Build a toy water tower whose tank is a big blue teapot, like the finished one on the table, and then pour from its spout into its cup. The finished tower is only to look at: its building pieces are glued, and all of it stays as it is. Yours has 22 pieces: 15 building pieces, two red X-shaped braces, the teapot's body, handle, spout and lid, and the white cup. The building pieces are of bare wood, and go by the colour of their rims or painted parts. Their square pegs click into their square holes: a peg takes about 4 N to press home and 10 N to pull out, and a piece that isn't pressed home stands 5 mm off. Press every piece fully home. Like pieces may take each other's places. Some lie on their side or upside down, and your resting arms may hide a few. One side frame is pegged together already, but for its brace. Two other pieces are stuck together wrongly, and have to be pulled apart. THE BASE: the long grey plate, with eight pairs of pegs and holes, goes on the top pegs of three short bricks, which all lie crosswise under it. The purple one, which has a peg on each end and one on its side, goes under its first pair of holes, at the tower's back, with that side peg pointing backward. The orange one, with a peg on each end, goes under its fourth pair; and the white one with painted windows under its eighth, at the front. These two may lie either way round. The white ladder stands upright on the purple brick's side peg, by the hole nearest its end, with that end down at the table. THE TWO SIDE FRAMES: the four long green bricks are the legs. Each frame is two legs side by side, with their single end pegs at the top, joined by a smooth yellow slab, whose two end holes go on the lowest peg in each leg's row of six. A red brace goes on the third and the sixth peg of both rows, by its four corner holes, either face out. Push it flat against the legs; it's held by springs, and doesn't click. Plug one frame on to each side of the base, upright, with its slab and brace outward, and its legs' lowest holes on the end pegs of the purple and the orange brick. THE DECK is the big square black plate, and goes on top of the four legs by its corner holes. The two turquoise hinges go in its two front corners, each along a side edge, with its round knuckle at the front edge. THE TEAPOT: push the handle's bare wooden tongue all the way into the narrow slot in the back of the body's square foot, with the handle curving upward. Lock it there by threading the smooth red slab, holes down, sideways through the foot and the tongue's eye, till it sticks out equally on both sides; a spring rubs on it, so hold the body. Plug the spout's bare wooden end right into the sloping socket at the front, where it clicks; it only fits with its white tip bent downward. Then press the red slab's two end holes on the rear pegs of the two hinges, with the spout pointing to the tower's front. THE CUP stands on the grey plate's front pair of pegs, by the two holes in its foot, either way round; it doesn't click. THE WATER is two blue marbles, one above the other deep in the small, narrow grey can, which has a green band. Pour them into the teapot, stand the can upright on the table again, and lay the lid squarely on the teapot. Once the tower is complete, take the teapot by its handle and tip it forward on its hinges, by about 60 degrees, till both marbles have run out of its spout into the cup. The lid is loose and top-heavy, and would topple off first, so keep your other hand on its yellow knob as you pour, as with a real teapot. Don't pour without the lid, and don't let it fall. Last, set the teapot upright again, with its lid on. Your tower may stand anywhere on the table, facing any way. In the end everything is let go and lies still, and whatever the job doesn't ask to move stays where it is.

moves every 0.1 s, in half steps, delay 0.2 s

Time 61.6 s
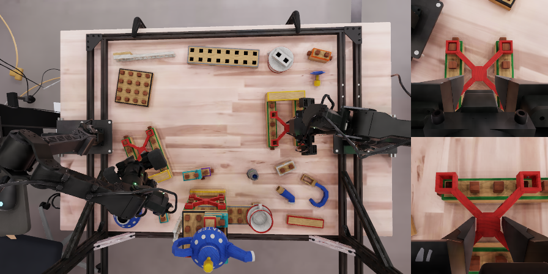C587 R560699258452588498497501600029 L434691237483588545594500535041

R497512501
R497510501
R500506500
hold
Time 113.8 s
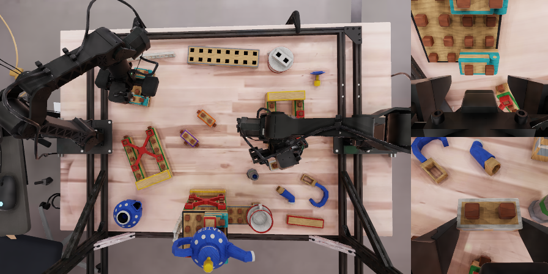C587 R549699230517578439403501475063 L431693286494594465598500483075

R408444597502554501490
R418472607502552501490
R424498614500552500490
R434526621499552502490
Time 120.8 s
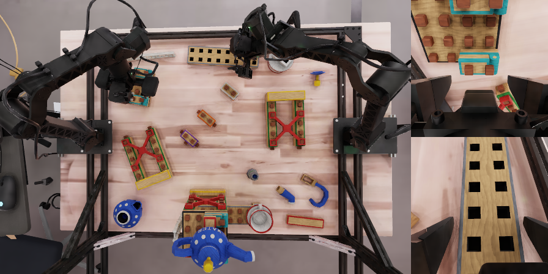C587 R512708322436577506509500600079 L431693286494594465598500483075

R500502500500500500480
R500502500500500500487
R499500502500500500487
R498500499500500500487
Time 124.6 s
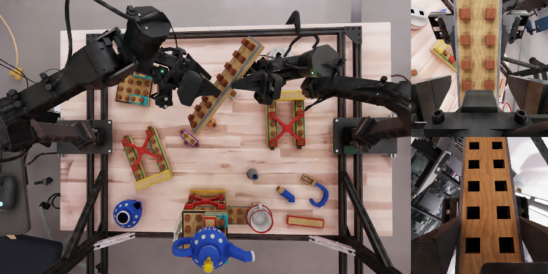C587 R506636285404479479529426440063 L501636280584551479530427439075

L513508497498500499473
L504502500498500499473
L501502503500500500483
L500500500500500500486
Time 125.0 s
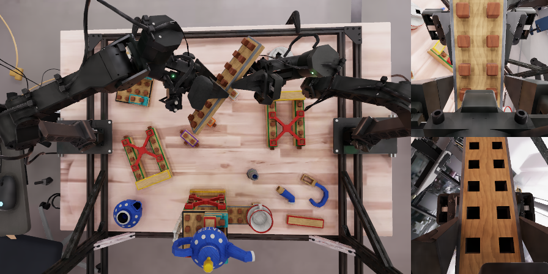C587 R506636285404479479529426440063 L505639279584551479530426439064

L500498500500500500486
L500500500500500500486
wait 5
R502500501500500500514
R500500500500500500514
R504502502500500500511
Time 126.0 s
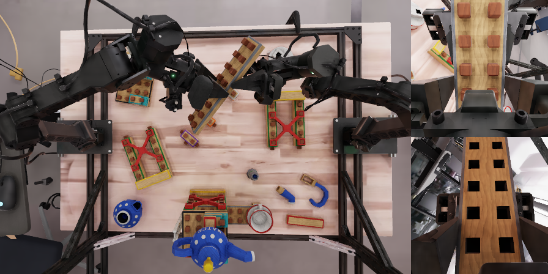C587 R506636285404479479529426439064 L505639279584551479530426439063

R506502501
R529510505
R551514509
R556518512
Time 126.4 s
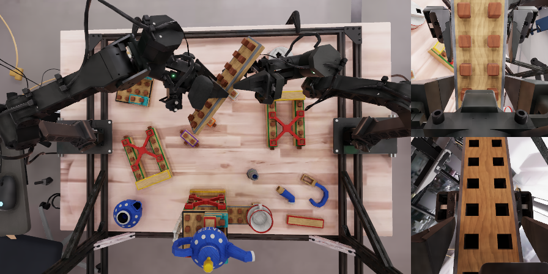C587 R507636285404479480529427439075 L505639279584551479530426439063

R553516510
R531510504
R513504500
hold
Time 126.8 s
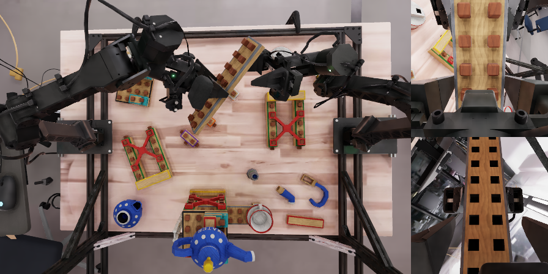C587 R518638287405478480530427439075 L505639279584551479530426439063

hold
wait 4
R506500496487502496505 L484506497500498504490
R512500490472504493505 L469512491498494508490
R522504482445508489500 L447532485499490520490
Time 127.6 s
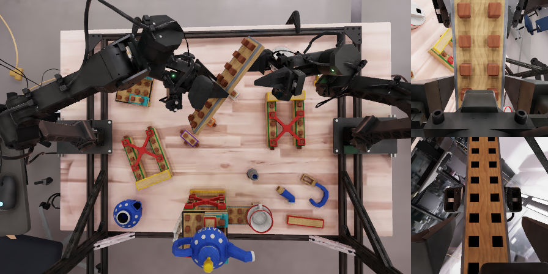C587 R519639287404479480529426440076 L504639279583551479530426439063

R530512479425512485500 L434548481498488530490
R511536483405514480500 L454578484502488541490
R488554488394512479500 L481600489506488547490
R461576483388514478500 L505620489510492552490
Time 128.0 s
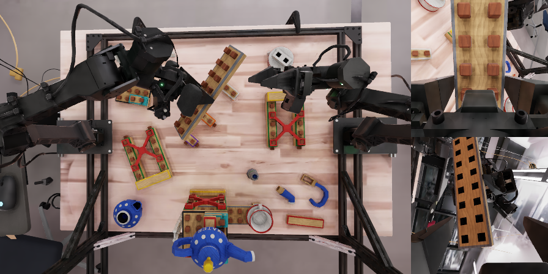C587 R523640284402482494519405474079 L494646276576564484545432442063

R445590480386518478500 L518626491515494556490
R446600469391522478500 L516628486519498556490
R454604466396528480500 L507624486525498554490
R468606457404534482500 L496616485524502550490
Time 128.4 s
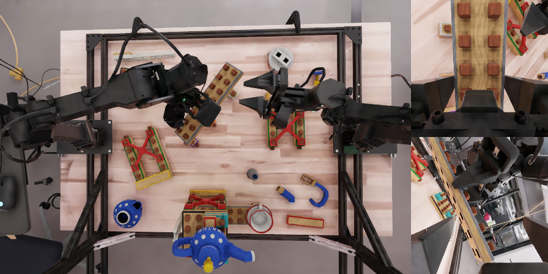C587 R515656279401502513505412547079 L495670274548588494569458440063

R479606452412538484500 L492604485524504545490
R493600445423544489500 L494580490518504531490
R503596444430548492500 L495560496513502520490
R518586444443550499500 L497534496506502510490
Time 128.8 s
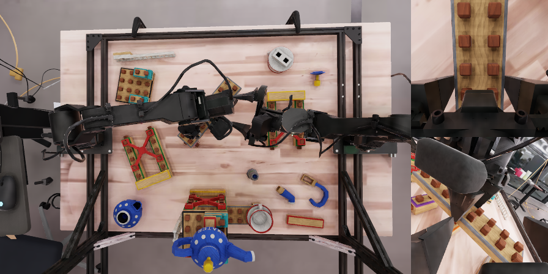C587 R510678270408528528514457589079 L494693270517598509575493435063

R526578446451552505500 L498518499
R527556455465544507500 L500506500
R523540467476534508500
R513520482488520505500
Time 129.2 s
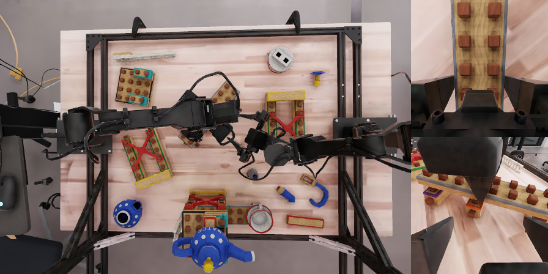C587 R514695258421542545546492589079 L494699270511599513575501434063

R507508490496510505500
hold
hold
hold
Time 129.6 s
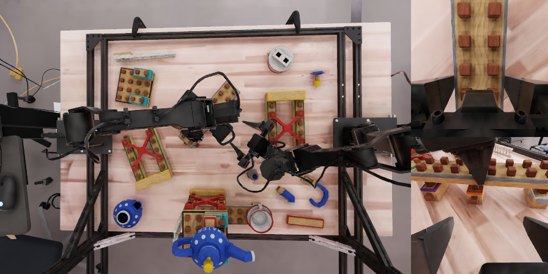C587 R516699255426543551557500582079 L494699270511599513575501434063

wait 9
L497504501
L500506500
L497506501
hold
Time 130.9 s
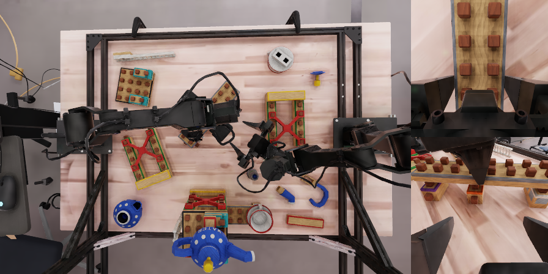C587 R516699255426543551557500582079 L493700270510599513575501434063

L500506500
L500510500
L500512500
L502514501
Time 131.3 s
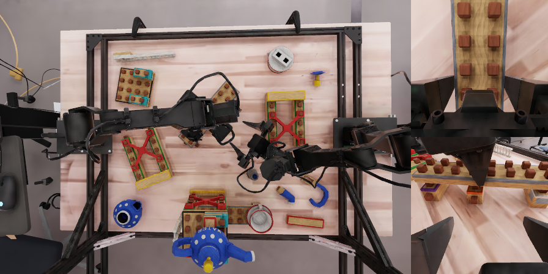C587 R516699255426543551557500582079 L493700270511599513575501434063

L500510500
L498508499
hold
hold
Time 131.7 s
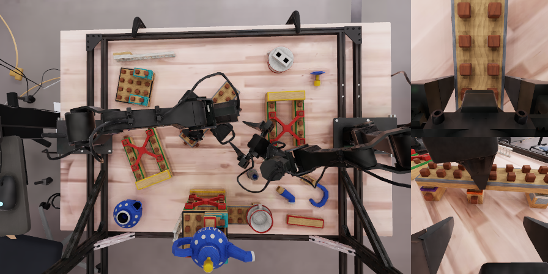C587 R516699255426543551557500582079 L494702270511599513575500434063

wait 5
L495512497
L488524497499500506490
L480538495497500512490
L476546495496500513490
L478544494497500512490
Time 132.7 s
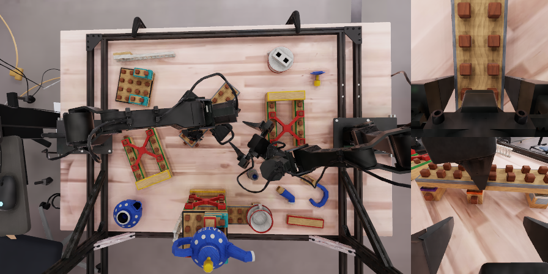C587 R516699255426543551557501582079 L494702270512598513575500434063

L478542494498500513490
L486524497498500508490
L500500500500500500490
L500500500
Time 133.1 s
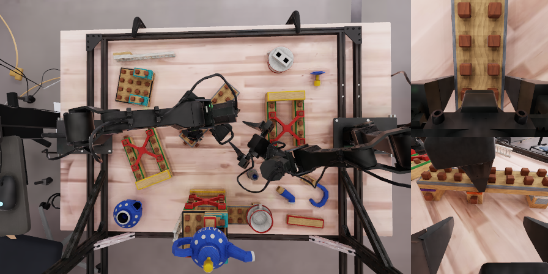C587 R516699255426543551557501582079 L494704270512598513575499434063

L491512496
L486522497
L490516497
L492516498499500506490
L492514498499500506490
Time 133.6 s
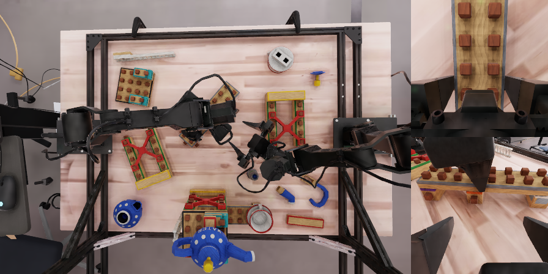C587 R516699255426543551557501582079 L494704270514598514575498434063

L493514496499500506514
L490516497497500505514
L493510496498500504511
L500496500
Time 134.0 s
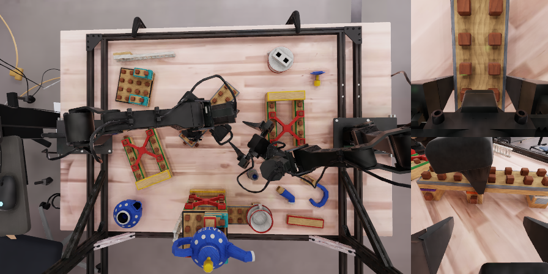C587 R516699255426543551557501582079 L493706270511599513575500434070

L497474496
L498448495
L500440496
L499446497
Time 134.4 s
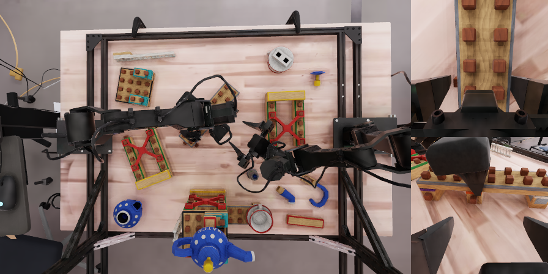C587 R516699255426543551557501582079 L491704270509599513575502434076

L501468498
L501488498
hold
hold
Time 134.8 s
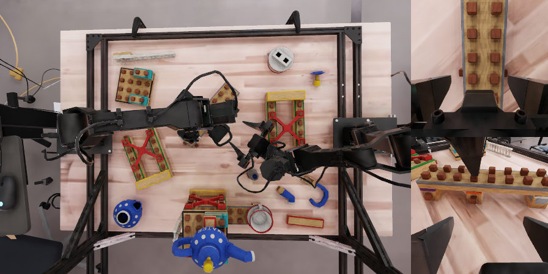C587 R516699255426543551557501582079 L491696269509599513575502434076

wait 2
R503500526503500488500 L496476498499500497500
R507500550504502478500 L490452497500500496500
R528500592502504461472 L478406496499500488500
R547500617497504447472 L466374492498500486500
R576496622492504440483 L454370489499500484500
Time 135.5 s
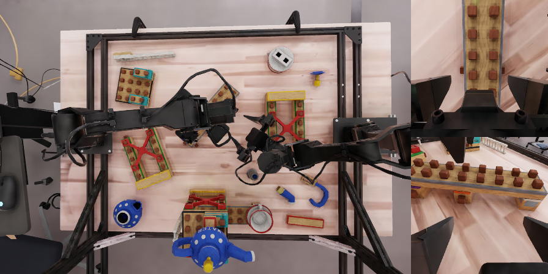C587 R518699262431550553558493581074 L490689269511599512575499434076

R592492612484504443500 L447380490501502485500
R589486608474506449500 L459418493501500489500
R579482610467510455500 L474450494499500493500
R575474615459514462500 L490480497
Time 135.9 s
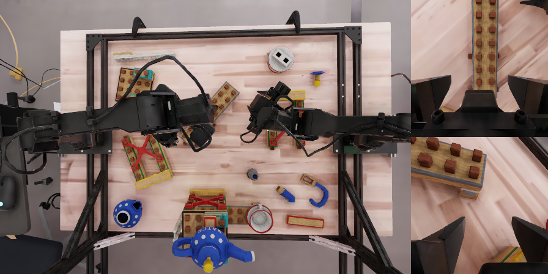C587 R533698286459577549554478581053 L481664267521597512574492434076

R573468618452516470500 L496492498
R573466601453516482500
R573464583458516490500
R547476545475510497500
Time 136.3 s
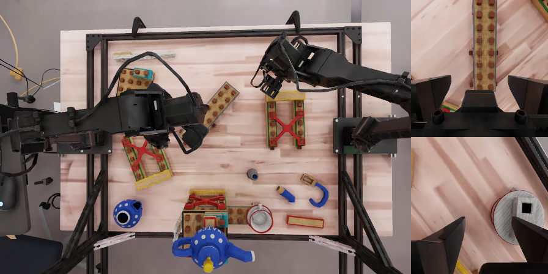C587 R549692309484595526558488580053 L479660266524597511574490434076

R523488520488504501500
R504496502
hold
hold
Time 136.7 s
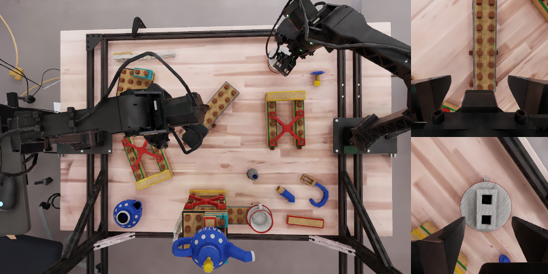C587 R557688317487598512563499578053 L479660266524597511574490434076

hold
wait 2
R499518502
R496536503498502499500
R496554503
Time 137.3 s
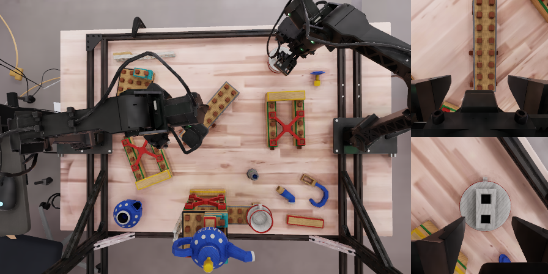C587 R557688317487598511563500578053 L479660266524597511574490434076

R496558505500504500500
R496546503
R499528502
R500514500499502497464
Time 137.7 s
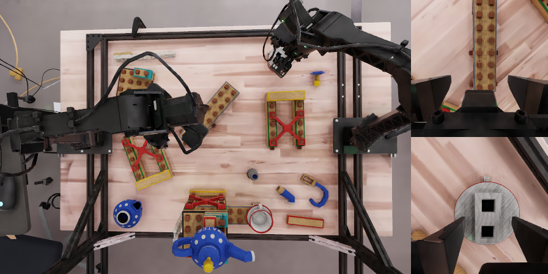C587 R556698318487599511564500577053 L479660266524597511574490434076

R500504500499502497464
R500500500500500500476
R502502501500500500488
R502500501500500500488
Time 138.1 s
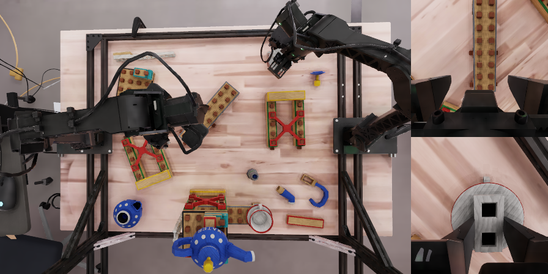C587 R556701318488599511565500576030 L479660266524597511574490434076

R500500500500500500488
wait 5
R496486498501502503490 L521498503491492487500
R492470498501502507490 L541494507480480472500
R464436491503510530490 L573474520461468447500
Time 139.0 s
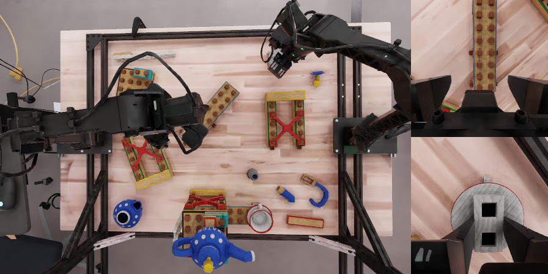C587 R556700318488599511565500576030 L480660266525596511574488434076

R438412485503518553490 L592456530449460428500
R423390471500520573490 L591420542439462415460
R422380459496518581490 L579398548439470412460
R424370447491508582490 L541374549443486412461
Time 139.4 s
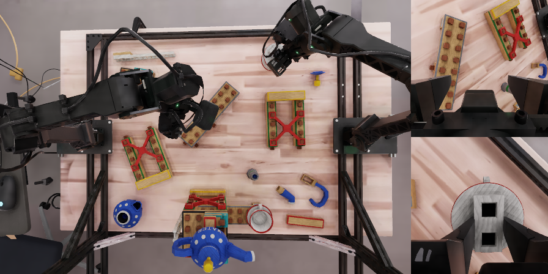C587 R548687316465592515570515570030 L494653271559580495573444462070

R427366444489502581490 L510366547448498414481
R420366445487488576490 L474380534462510428492
R413370451486480569490 L455396520475518441500
R416372443484470564490 L461438507486514464500
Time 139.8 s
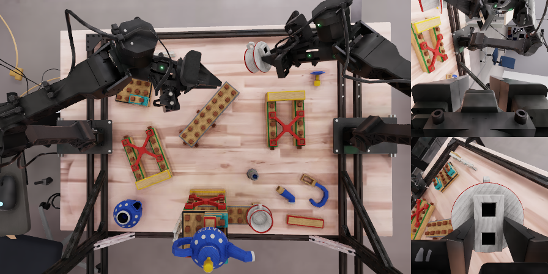C587 R532662307422561513554555564030 L501629281594528481528404499026

R424372436486464560490 L477470502495508482500
R443388430487460549490 L491492500498504495500
R460398427490458542490
R479434447495470529490
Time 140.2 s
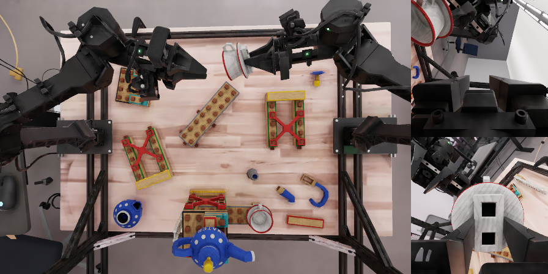C587 R516637295403521491511577563030 L495617283596504472506400506025

R492462467497482516490
R496486485498492504490
R499496497
hold
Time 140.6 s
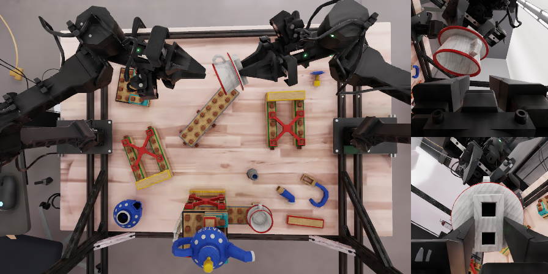C587 R512625286404504473486579560030 L495617283596503471505400506025

hold
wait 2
L513500495
L529500490
L541502489499500497500
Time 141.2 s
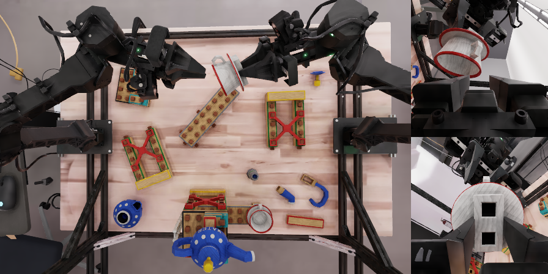C587 R511625286404504472486579560030 L495617283596503471505400506025

L546502489
L536500491
L523500494
L512502499500500500474
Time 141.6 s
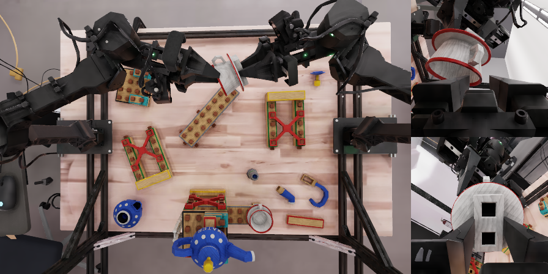C587 R511625286404504472486579560030 L503617280596502471504400506025

L504502500500500500474
L500502500500498500487
L500500500500498500494
L500500500500500500494
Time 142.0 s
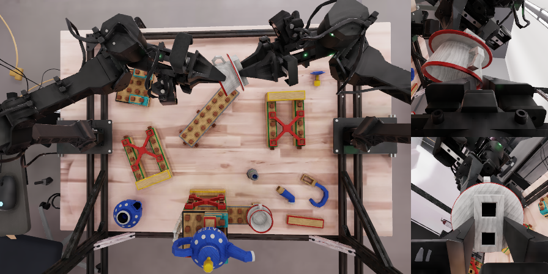C587 R512625286404504472486579560030 L505617280596502471504400506007

L499500502500500500494
L502500501
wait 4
R500500500500500500514
R500500500500500500514
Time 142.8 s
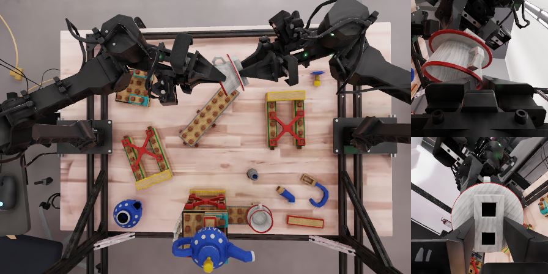C587 R512625286404504472486579560030 L505617280596502471504400506007

R504500502500500500511
R506500501
R529500510
R550500516
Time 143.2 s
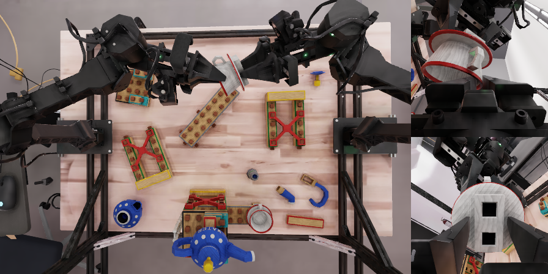C587 R512625286404504472486579560042 L505617280596502471504400506007

R553500515
R549500513
R528500507
R511500501
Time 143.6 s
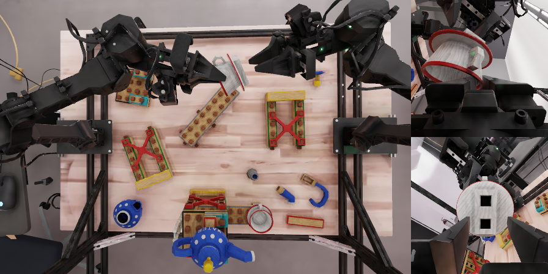C587 R520624289404504472486579560042 L505617280596502471504400506007

hold
hold
hold
hold
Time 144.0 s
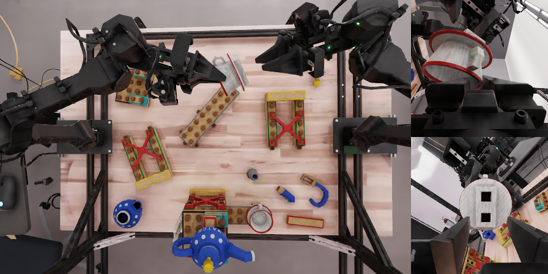C587 R523624289404503471485579560042 L505617280596502471504400506007

hold
R500524509509504500538 L501516507484496510494
R499550515519506498538 L501534516470492521494
R503596526538510496525 L498566526444484542494
R506630532550512493507 L494590535426476555494
R517648529557510488500 L488602539415468561494
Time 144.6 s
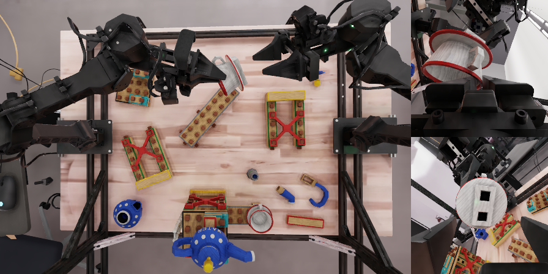C587 R523631291404507475487573567076 L505622282596508474514403521007

R523650520558508486500 L482602536415464561494
R535650510558502482500 L502606537420462559494
R541648502557498479500 L522610537423462558494
R548636493555494478500 L541620540430460557494
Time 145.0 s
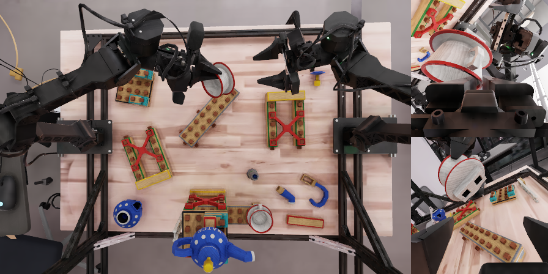C587 R527660296403522486497542591079 L503642289592537484536442573006

R552628485553492479500 L550626538432458556494
R540588486537492485500 L547632532441458551494
R525552490521494490500 L535632524449460549494
R511522496507498495500 L520598514468474533494
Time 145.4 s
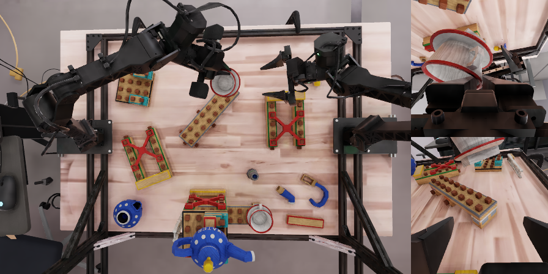C587 R537686294408539493495507600079 L511667297576563484523498597006

R504508497 L510566507482486518494
L504534502492494507494
L502514501
hold
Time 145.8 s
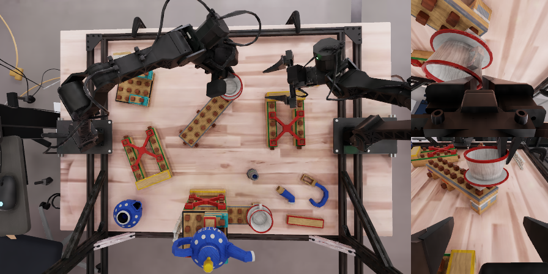C587 R539690293410543494494501600079 L514686299564575481505521598006

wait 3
L501498498
L499500497498500499494
hold
hold
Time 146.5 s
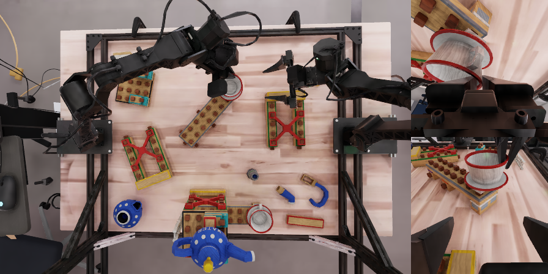C587 R539690293410543494494501600079 L514687299563575481503522597006

hold
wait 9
L501500498498498499494
hold
hold
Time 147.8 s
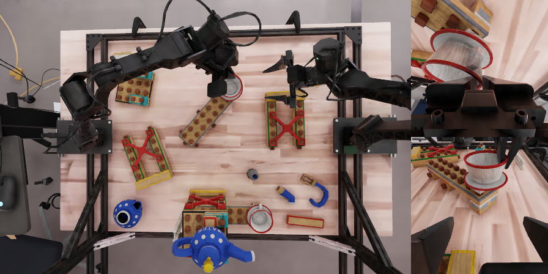C587 R539690293410543494494501600079 L514687299564574480504522597006

L501508498
L503512499
L502514501
L501514503
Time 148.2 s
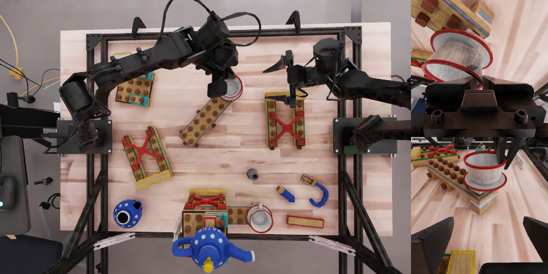C587 R539690293410543494494501600079 L514687299564574480503523597006

L500512500
L500508500
L500506500
L500508500
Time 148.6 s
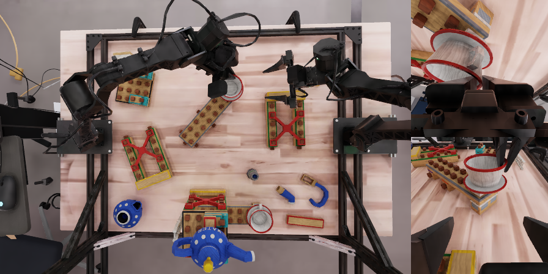C587 R539690293410543494494501600079 L515688299565573480503523597006

L500506500
L500506500
L500506500
L498506499
L498504499
L498506499
L498506499
L499504502
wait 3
